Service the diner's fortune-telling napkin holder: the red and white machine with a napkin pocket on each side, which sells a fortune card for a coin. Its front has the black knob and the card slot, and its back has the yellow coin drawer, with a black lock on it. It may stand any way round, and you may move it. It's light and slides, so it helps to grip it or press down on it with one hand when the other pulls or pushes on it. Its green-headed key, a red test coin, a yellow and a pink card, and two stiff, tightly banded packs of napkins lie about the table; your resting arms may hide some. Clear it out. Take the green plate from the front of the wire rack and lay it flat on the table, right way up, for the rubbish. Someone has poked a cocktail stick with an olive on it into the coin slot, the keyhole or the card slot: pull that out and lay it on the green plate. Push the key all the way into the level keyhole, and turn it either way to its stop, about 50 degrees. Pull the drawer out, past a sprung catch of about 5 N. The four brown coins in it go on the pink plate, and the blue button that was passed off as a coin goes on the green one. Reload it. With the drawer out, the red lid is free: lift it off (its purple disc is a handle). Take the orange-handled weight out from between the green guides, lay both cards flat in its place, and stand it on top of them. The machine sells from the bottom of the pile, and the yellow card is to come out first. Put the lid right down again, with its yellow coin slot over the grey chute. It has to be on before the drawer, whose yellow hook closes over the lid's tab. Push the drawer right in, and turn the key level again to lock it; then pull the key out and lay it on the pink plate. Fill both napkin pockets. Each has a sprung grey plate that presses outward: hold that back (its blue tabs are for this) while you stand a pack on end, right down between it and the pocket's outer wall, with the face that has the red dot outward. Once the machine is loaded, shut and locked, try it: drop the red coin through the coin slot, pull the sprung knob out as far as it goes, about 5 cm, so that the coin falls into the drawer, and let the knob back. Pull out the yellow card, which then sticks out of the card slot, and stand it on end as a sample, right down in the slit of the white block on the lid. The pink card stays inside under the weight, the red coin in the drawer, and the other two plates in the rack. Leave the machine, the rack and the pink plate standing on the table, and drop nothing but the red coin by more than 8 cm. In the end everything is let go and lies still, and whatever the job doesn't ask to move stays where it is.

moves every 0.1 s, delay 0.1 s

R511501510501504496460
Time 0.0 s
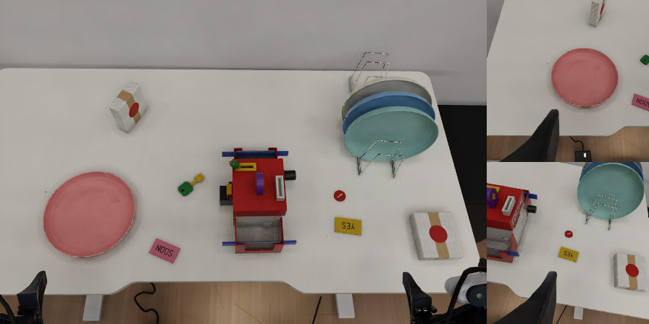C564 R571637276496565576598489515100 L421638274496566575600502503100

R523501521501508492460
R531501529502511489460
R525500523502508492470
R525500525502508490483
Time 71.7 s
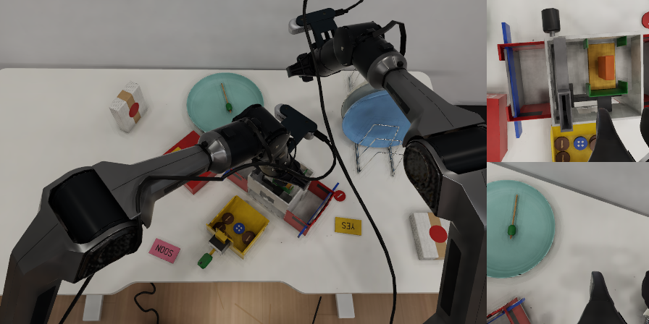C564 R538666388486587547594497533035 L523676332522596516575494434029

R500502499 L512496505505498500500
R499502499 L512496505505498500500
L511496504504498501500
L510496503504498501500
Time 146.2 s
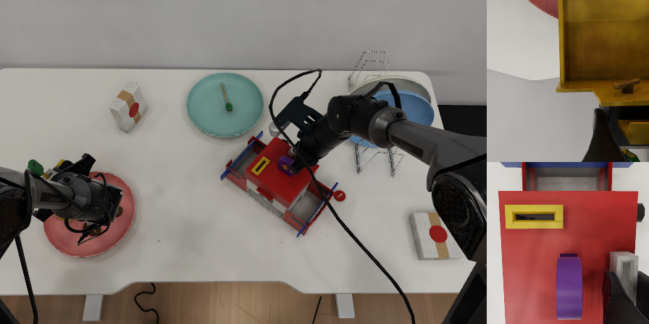C564 R533682342482597516563499578015 L407682329430557543449503414034

L494497500501500505490
L494497500501500505490
L494497499500500505490
L495498499500500504490
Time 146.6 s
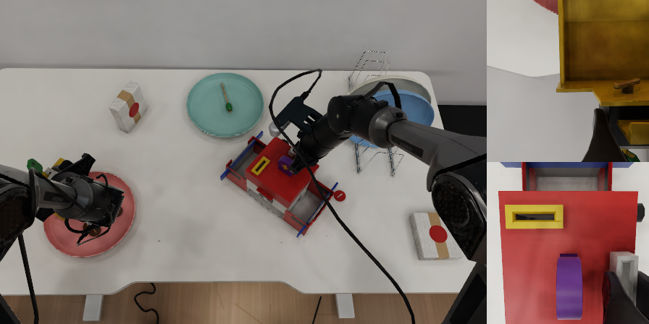C564 R533682342482597516563499578015 L407681330429555544449502414034

L497499499
hold
hold
hold
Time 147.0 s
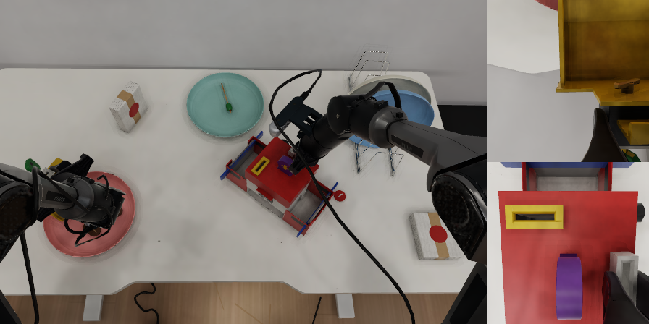C564 R533682342482597516563499578015 L406681329428553544449501414034

hold
L492497504496500493490
L484493508492499486490
L485491511490499480490
L491490513490499477490
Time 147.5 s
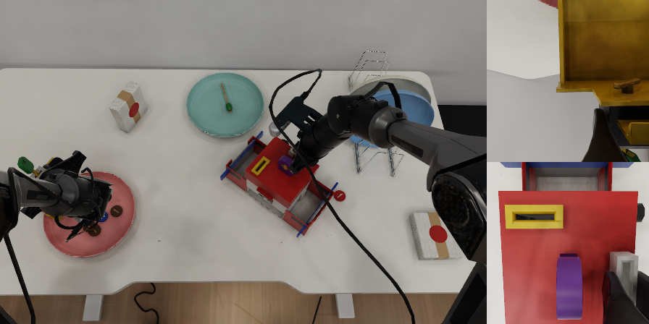C564 R533682342482597516563499578015 L402680330431561540450500413034

L514492509496497476490
L534494506501494477490
L547495503506490478490
L552495503508489478490
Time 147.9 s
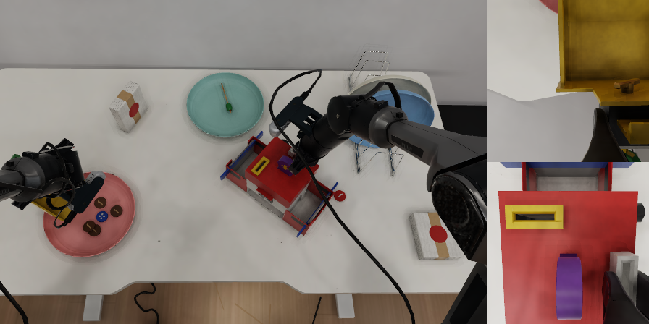C564 R533682342482597516563499578015 L406678330445578530459506409034

L541494504507491483490
L540493503507490484490
L543492503508489483490
L538492504508490485490
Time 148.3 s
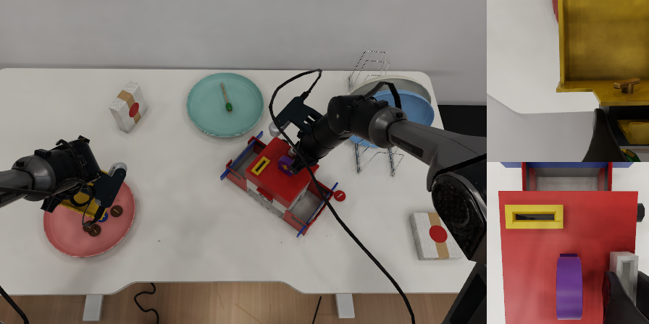C564 R533682342482597516563499578015 L417678329453584528469514406034

L541492503508489483490
L545491503508488482490
L539491504508490484490
L542492503508489483490
